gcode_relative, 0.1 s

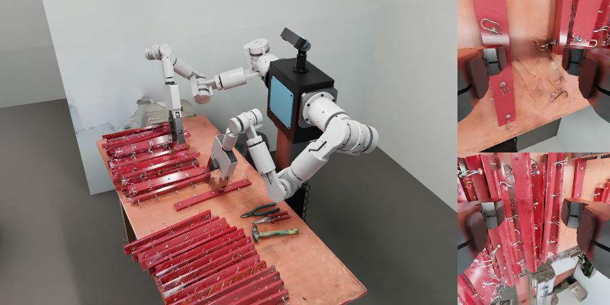R 514 -255 176, 3 43 -90, -2 90 43, 101. L 388 -43 51, 6 -42 -91, 11 -90 42, 101. Camera 871 1474 1298, -28 -78 -56, -94 34 0

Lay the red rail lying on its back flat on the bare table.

T2 G91 G1 X0.5 Y-1.3 Z-0.7
